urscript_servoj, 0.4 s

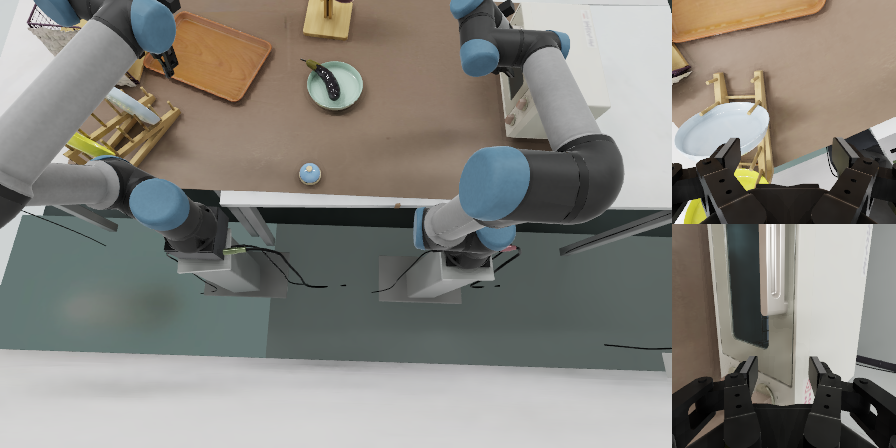R joints -182 -97 112 -106 -139 -1, 427 -487 215, -2 -75 -66, -1 -66 75, 45. L joints -207 -115 114 -82 -82 4, 323 447 300, -6 18 -98, -52 -85 -12, 78. Camera -280 4 1004, 29 0 -96, 3 -100 1
servoj([-3.1749, -1.6880, 1.9572, -1.8423, -2.4236, -0.0125]) # right
rq_move(119) # right
servoj([-3.6049, -2.0126, 1.9975, -1.4232, -1.4390, 0.0731]) # left
rq_move(20) # left

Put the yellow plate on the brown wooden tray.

servoj([-3.1689, -1.7390, 1.7195, -1.5502, -2.1197, -0.0014]) # right
rq_move(120) # right
servoj([-3.5646, -1.8948, 1.9204, -1.0988, -1.2460, -0.5030]) # left
rq_move(83) # left
